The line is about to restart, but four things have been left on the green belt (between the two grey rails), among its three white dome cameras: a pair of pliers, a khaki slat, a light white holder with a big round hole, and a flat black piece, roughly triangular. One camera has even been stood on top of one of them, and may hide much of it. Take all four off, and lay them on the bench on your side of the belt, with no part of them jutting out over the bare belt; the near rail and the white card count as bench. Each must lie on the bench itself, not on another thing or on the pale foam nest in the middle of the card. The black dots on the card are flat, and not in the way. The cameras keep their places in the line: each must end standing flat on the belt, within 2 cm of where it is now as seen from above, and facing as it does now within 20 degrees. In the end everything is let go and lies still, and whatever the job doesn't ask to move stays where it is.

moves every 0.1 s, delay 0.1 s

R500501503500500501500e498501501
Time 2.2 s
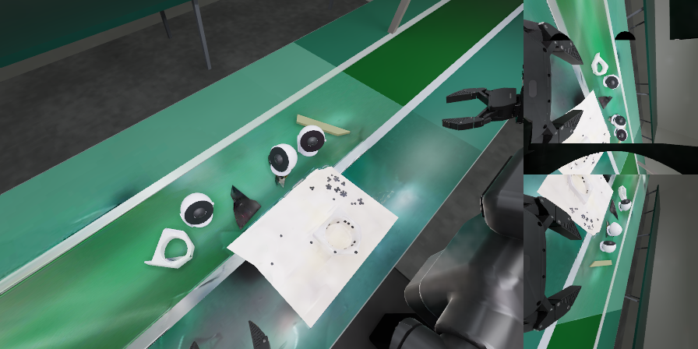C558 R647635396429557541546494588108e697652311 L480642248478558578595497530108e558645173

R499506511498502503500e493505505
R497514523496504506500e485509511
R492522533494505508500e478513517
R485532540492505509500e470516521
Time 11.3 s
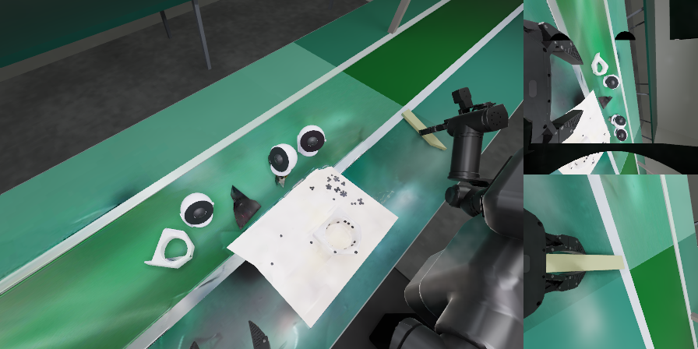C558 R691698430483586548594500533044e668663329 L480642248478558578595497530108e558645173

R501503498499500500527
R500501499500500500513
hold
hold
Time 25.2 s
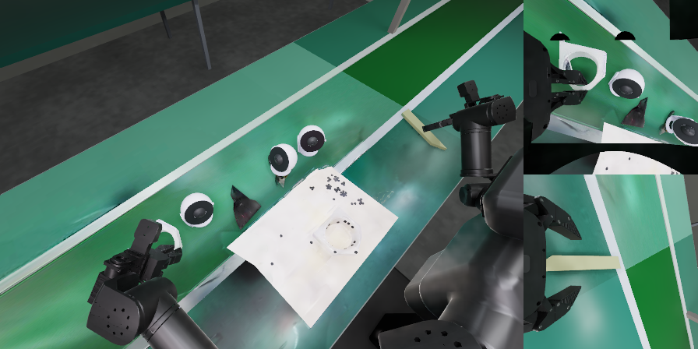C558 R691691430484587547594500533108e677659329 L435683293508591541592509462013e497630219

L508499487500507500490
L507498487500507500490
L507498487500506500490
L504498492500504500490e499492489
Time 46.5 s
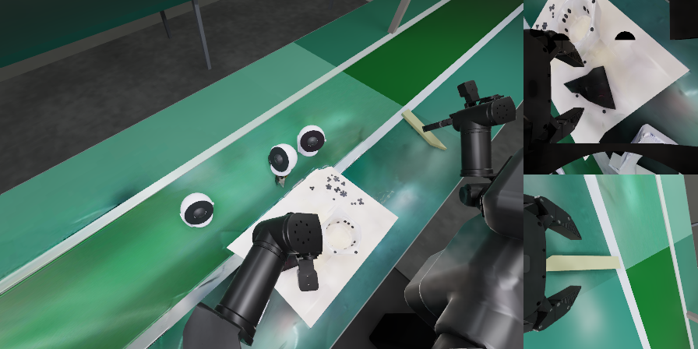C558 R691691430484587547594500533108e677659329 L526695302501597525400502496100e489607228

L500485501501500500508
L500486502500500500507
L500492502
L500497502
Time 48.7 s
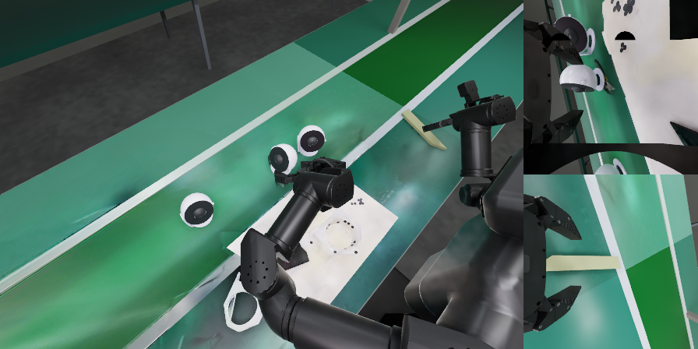C558 R691691430484587547594500533108e677659329 L525678372454561565413485453108e508631265

L510496515506491497500e521515512
L503500505502496499500e509507504
hold
hold
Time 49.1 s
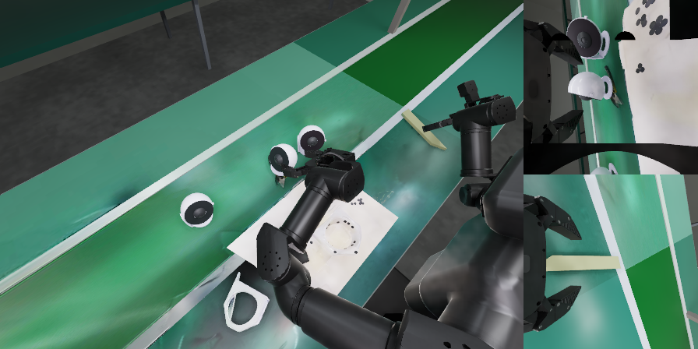C558 R691691430484587547594500533108e677659329 L528676378449557564419491443108e516637271

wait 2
L498504503
L496507507
L495509509
L494508510
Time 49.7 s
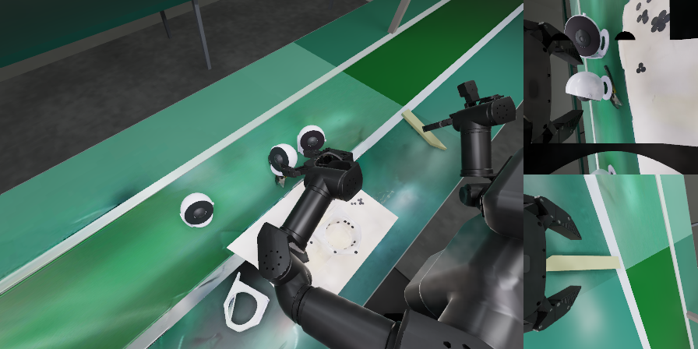C558 R691691430484587547594500533108e677659329 L527678380449557564419491442108e516637271

L493508511
L494506508
L494506507
L493507509
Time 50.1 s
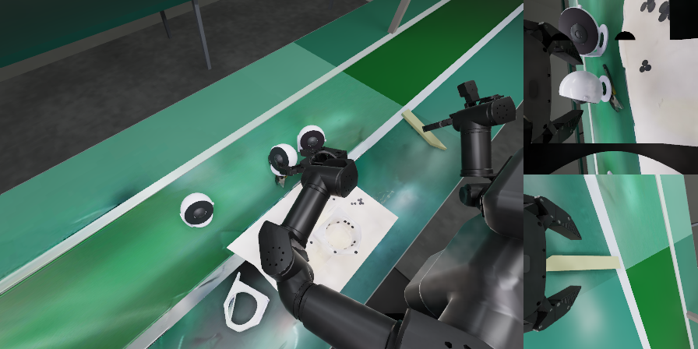C558 R691691430484587547594500533108e677659329 L525681383449557564419491442108e518637273

L492508510
L493506507e499493505
L494505506e499493505
L493505507
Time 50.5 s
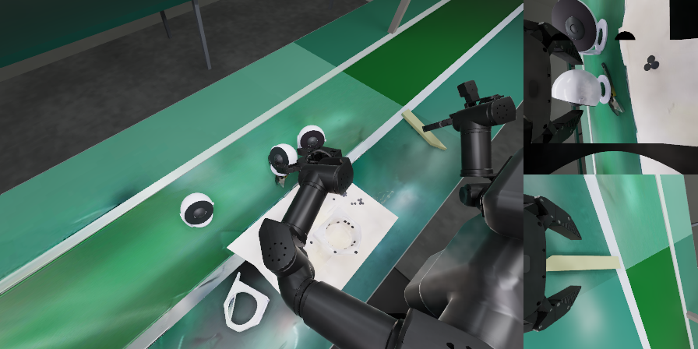C558 R691691430484587547594500533108e677659329 L523684387449557564419492442108e518636275

L493506507
L494505507
L495504505
L497502503500499500460
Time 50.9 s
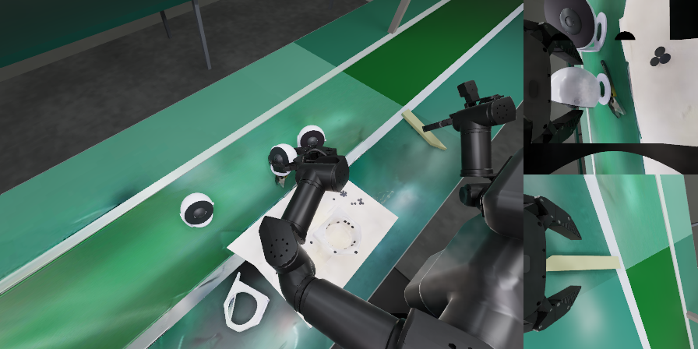C558 R691691430484587547594500533108e677659329 L520687389449557564419491442108e519635276

L499500501500500500460
L500499501500500500460
L500499500500500500460
L499499500500500500460
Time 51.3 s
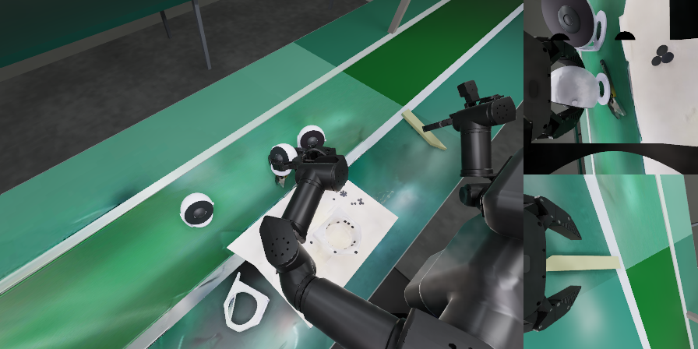C558 R691691430484587547594500533108e677659329 L520687390448557564419491442091e519635276

L499499500500500500460
L499493500
L500487500
L500488502
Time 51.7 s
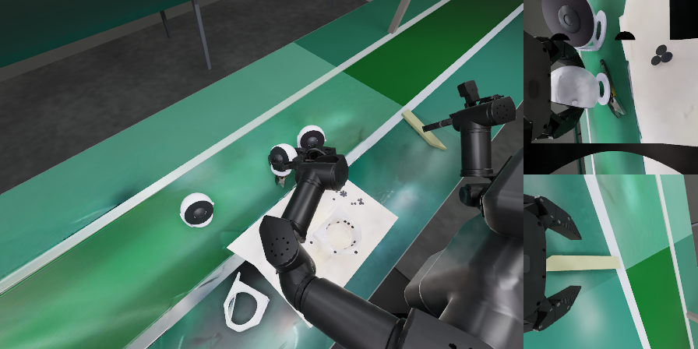C558 R691691430484587547594500533108e677659329 L520686389448558563419491442091e519634277

L500487502
L500486501
L500482502
L499484501e494489502
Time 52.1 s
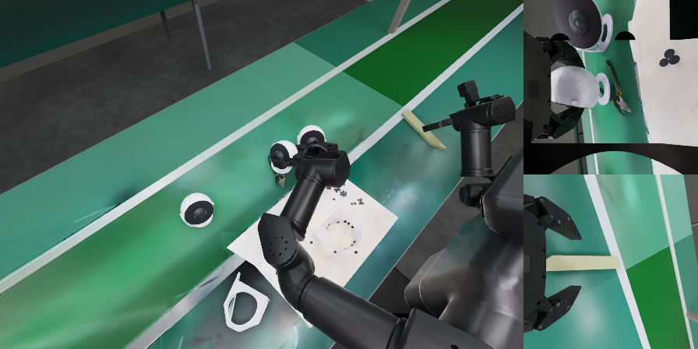C558 R691691430484587547594500533108e677659329 L520681389448558563419491442091e518632277

L499491501e495491501
L498495501
hold
hold
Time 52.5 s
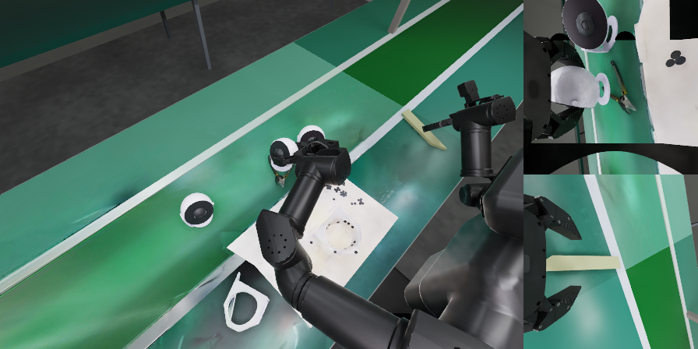C558 R691691430484587547594500533108e677659329 L520678389448557563419491442091e516630277

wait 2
L488500492501496500490e495502494
L457501471501487500490e485505479
L425504443500477499490e474508461
L411502424500472499490e470508450
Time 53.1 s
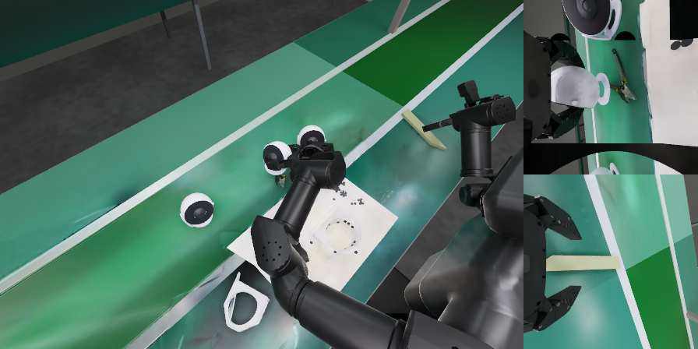C558 R691691430484587547594500533108e677659329 L503678378438557554431492428092e511631270

L424499424500474500490e475505452
L454499447500483500490e485502467
L484500478500494499490e494501486
L499500496
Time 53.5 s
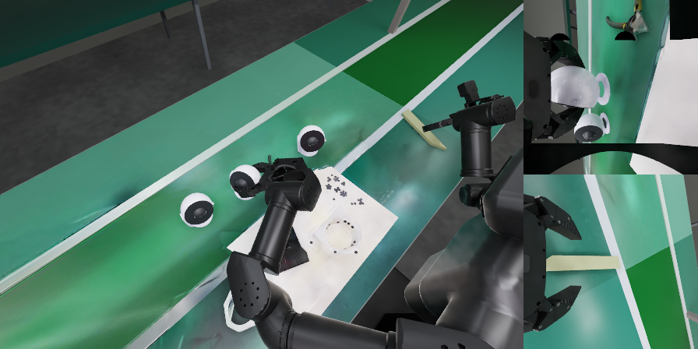C558 R691691430484587547594500533108e677659329 L481678356426557536451491413092e504633256

hold
hold
hold
R495500502500499501500e499500501
R481501506500496502500e496500504
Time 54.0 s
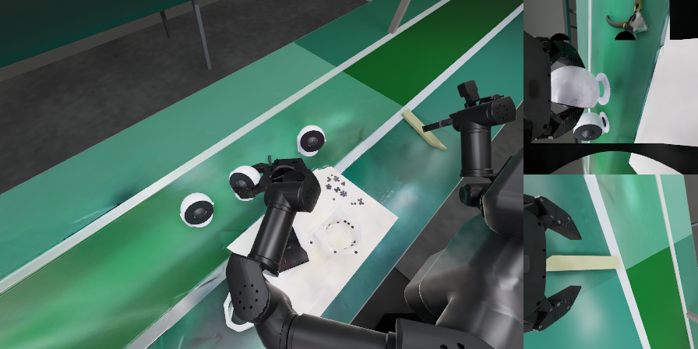C558 R691691430483587547594500533108e677659330 L482678356426557536451491413092e503633256

R461501512500491503500e491500508
R441500516500486504500e487500513
R423498519501482505500e483499517
R407495518501478506500e479498520
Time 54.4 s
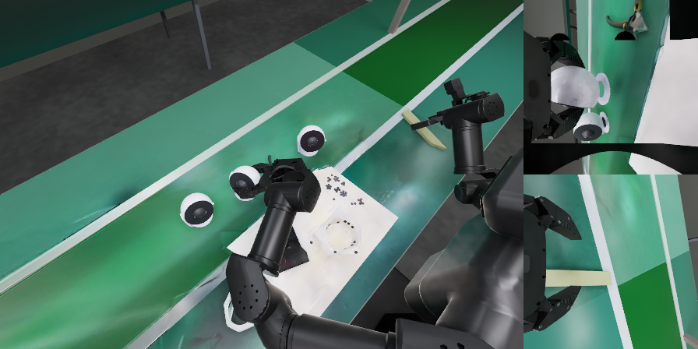C558 R673691434473586544589504546108e673659333 L482678356426557536451492413092e503633255

R395490515501475506500e477496523
R386485509502473506500e475494525
R381481502503471505500e473492525
R380478493503469504500e471489526
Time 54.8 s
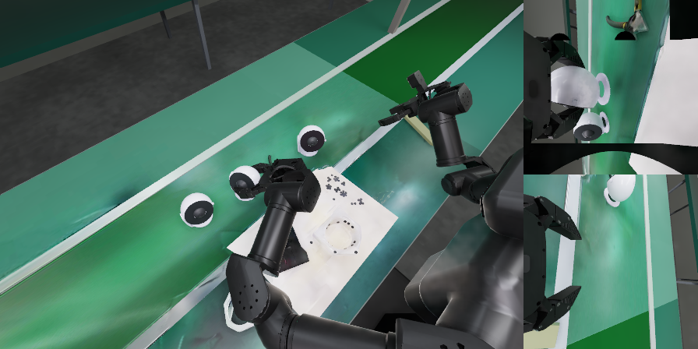C558 R625686439450581530562510578108e663657343 L482678356426557536451492413092e503633255

R381474484504468503500e470486527
R386473474504468501500e470484526
R395473467505468499500e471482526
R405475461505469498500e473480524
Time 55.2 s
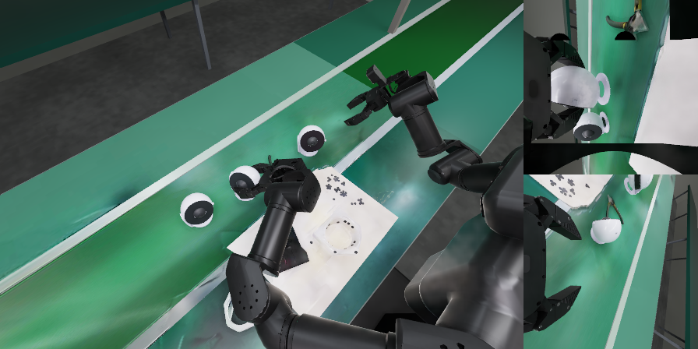C558 R584678431440579511527508596108e653652352 L482678356426557536451492413092e503633255

R417479457505471497500e475479522
R430483456506472496500e477478520
R442487457506474495500e479478518
R454492460506477494500e481478517
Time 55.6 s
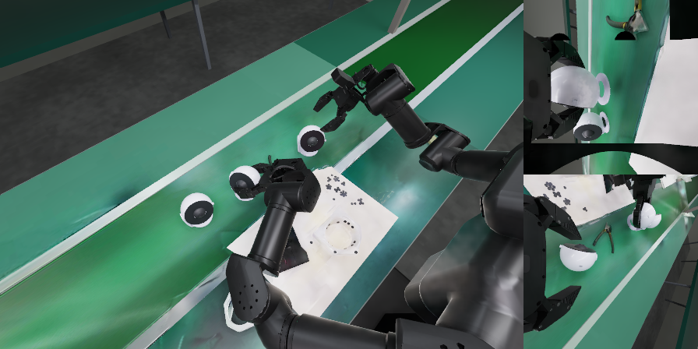C558 R550670411444582490482500598108e643643361 L482678356426557536451492413092e503633255

R465496464506479493500e483478515
R474500470505482493500e485479513
R482502475505485493500e487481511
R488502481505488493500e490483509
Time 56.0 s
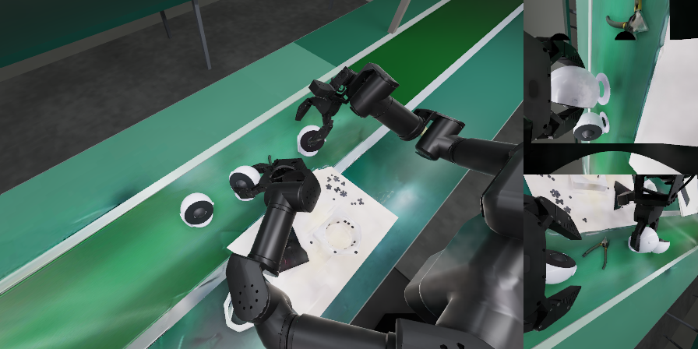C558 R538670398456588482457497590108e637635366 L482678356426557536451492413092e503633255

R492502486503491494500e492486507
R495502491502493496500e494490505
R498501496502496498500e498494503
Re500497502
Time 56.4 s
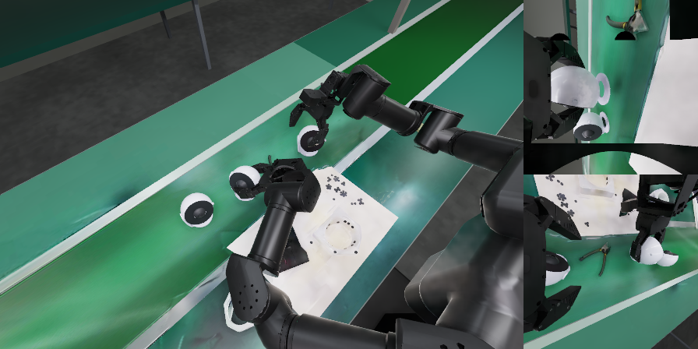C558 R536671393463591481448497585108e634631369 L482678356426557536451492413092e503633255

hold
hold
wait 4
R497507495501497498500e496500499
R491523484504488494500e487500496
